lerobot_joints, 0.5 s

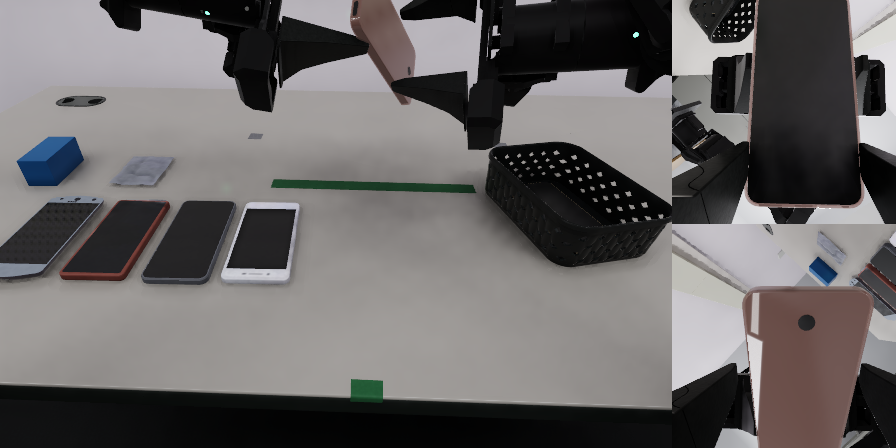R joints 21 106 36 55 -50 126, 324 -51 205, 29 95 -15, -72 11 -68, 78. L joints -29 99 48 37 61 -121, 291 -2 243, -1 -99 -15, 73 -11 68, 66. Camera -100 10 302, 81 1 -59, 2 -100 1
{"right_j1.pos": 20.5, "right_j2.pos": 105.7, "right_j3.pos": 35.7, "right_j4.pos": 54.9, "right_j5.pos": -50.4, "right_j6.pos": 126.1, "right_grip.pos": 97, "left_j1.pos": -29.1, "left_j2.pos": 98.8, "left_j3.pos": 47.9, "left_j4.pos": 36.7, "left_j5.pos": 61.3, "left_j6.pos": -120.7, "left_grip.pos": 83}

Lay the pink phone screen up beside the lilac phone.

{"right_j1.pos": 15.4, "right_j2.pos": 102.2, "right_j3.pos": 34.5, "right_j4.pos": 47.5, "right_j5.pos": -56.0, "right_j6.pos": 120.1, "right_grip.pos": 100, "left_j1.pos": -28.4, "left_j2.pos": 97.8, "left_j3.pos": 48.4, "left_j4.pos": 32.2, "left_j5.pos": 61.9, "left_j6.pos": -117.1, "left_grip.pos": 69}
